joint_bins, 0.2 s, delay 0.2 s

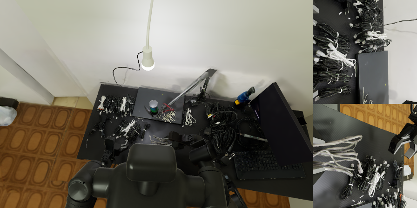R joints 16 -32 18 -135 21 34 72, 249 -69 150, 1 71 -71, 100 -1 0, 37. L joints 54 15 2 -140 11 26 2, 260 220 120, 81 -14 -57, -16 -99 2, 107. Camera 4 -14 1261, 41 2 -91, 9 -100 2

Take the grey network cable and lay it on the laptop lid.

128 128 128 128 128 128 128 0 123 148 126 122 129 137 117 255
